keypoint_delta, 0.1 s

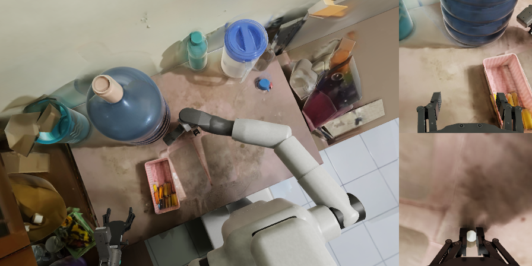R -42 1216 157, -1 100 0, -62 -1 79, 12. L -296 971 -177, -4 59 81, 100 1 4, 72. Camera 1226, -1 99 11, 100 1 0

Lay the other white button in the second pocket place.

R499490500498500506508501493
